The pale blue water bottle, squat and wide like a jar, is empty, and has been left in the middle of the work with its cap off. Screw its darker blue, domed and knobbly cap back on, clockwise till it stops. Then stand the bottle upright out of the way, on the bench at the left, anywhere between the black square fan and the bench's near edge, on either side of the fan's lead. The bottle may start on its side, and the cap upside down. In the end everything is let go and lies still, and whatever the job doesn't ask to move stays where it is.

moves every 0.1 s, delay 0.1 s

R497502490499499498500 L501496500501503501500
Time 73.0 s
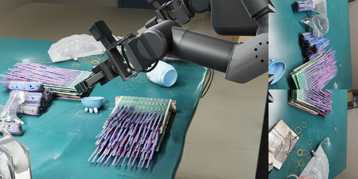C522 R496608631419557513516501599107e621566601 L462612525429560538547500588106e575565466

R493504479498497497500 L502493501503506502500
R485504459496494495500e486507514 L503486499506511505500
R481507446494493492500e477511515 L504482499507515506500e496482466
R477506439494491492500 L505483496507516507500e494481466
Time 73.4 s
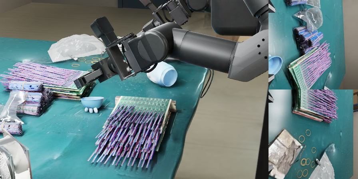C522 R494611620423564507512504599107e617568603 L463607526432553551558496582106e575563461

R476506438494491493500 L505482496507516507500
R477507438493491492500 L506483496507516506500
R477508438493492491500e456512495 L505481497507516507500
R476507438493492492500e454509495 L505482497507516507500
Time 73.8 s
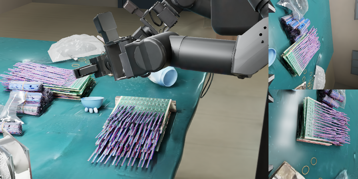C522 R486615595432573492502512599107e603573601 L465598526442539572576494564106e572557450

R477508440494491492500 L505482497508516506500
R477508439493492492500 L503481497508516506500
R477507438493492492500 L502480497508515507500
R480508447495492492500 L501482498507514507500
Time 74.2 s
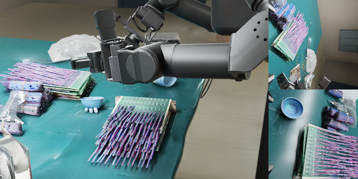C522 R478619570444580477493523597107e585575598 L468590526459524588590495543106e567555446

R481507455496493493500 L501485498506512506500
R486505470498495496500 L500489499504508504500
R491503481499497498500 L500493499502505502500
R496501491 L500497500501503501500
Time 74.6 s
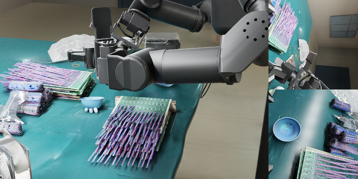C522 R473622554453583469488529595107e570574602 L469584526471515595596499529106e563556445

R498500497
hold
hold
hold
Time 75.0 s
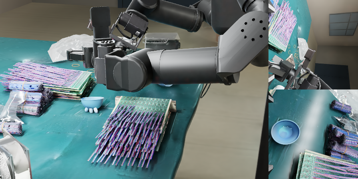C522 R472622552454583468487529595107e568574602 L469584526473515595596500528106e562556445

R496508494500501502500
R492516489499501505500
R488529486500500503500e490497510
R484537487501500501500e479495508
R484530491
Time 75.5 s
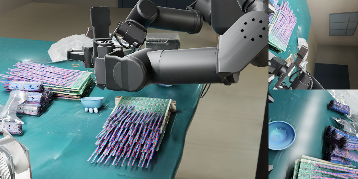C522 R467629547449580468488530594107e566573603 L469584526473514595596500527106e561556445

R488522493
R492512494
R495508498e488496509
R498503499e492497509
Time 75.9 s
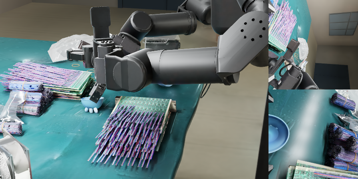C522 R463637544449580468487530595107e560572603 L469584526473514595596500527106e561556445

R499502504
hold
hold
R500501501500500500460
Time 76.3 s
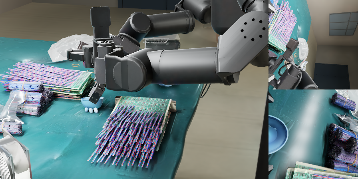C522 R463638544449580468487529595107e558571605 L469584526473514595596500527106e561556445

R500501501500500500460
R500500501500500500460
R501501500500500500460
R500500500500500500460
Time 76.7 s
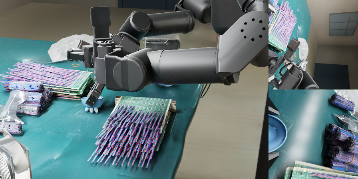C522 R462637545449580468487529595073e558571606 L469584526473514595596500527106e561556445

R500500500500500500460
R500499500500500500460
hold
hold
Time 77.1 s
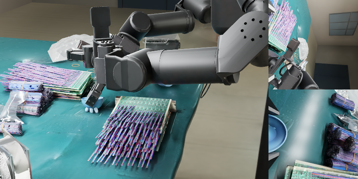C522 R462637545449580469487529595073e558571606 L469584526473514595596500527106e561556445

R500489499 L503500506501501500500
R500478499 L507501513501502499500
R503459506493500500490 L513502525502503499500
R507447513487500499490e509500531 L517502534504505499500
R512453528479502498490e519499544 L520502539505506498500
